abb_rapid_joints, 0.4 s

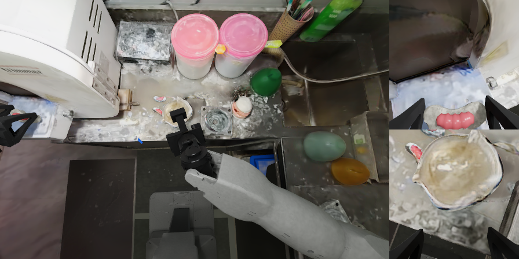R joints -39 -39 64 108 -99 -41 -59, 560 -44 71, 49 18 -85, 32 -95 -2, 68. L joints 42 81 -57 -112 85 32 -9, 596 359 214, 67 -28 -68, -37 -93 1, 63. Torso joints -199. Base. Head -8 48. Camera 483 -61 589, 16 -5 -99, -3 -100 4
T_ROB_R: MoveAbsJ [-38.6,-39.2,63.7,107.9,-98.8,-41.3,-59.3], vmax, fine, tool0;
T_ROB_R: g_MoveTo 67.9;
T_ROB_L: MoveAbsJ [42.2,81.0,-57.4,-111.7,84.9,31.6,-9.1], vmax, fine, tool0;
T_ROB_L: g_MoveTo 63.0;
Set_torso [-198.9];
Set_base [0.0,0.0,0.0];
Set_head [-7.9,48.2];

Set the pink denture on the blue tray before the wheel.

T_ROB_R: MoveAbsJ [-43.3,-40.6,68.2,107.4,-100.5,-38.8,-59.0], vmax, fine, tool0;
T_ROB_R: g_MoveTo 69.3;
T_ROB_L: MoveAbsJ [42.4,80.8,-57.4,-111.7,85.2,32.8,-9.9], vmax, fine, tool0;
T_ROB_L: g_MoveTo 52.2;
